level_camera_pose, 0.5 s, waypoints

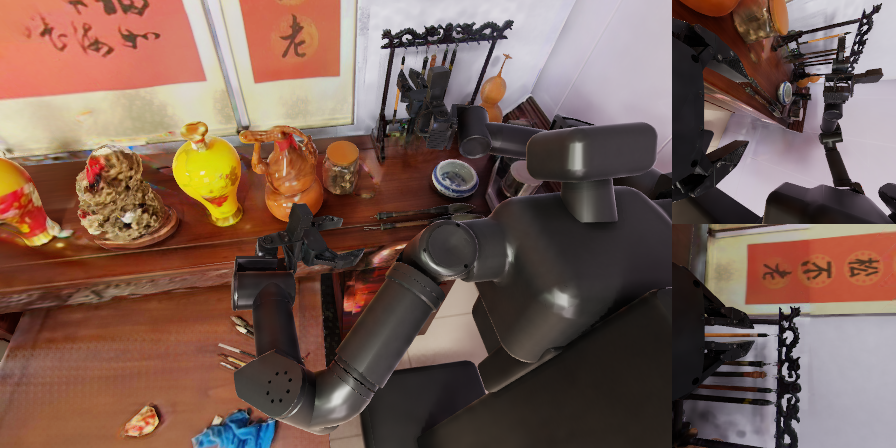R 204 601 973, -21 0 98, 98 0 21, 22. L 53 773 525, 84 32 43, 47 -6 -88, 103. Camera 1173, 0 81 59, 100 0 0
R551650493479500598598500521022 L513693381584532543547494412103

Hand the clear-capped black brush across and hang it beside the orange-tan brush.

R551650493479501598598500521024 L478743361541589521550497414103
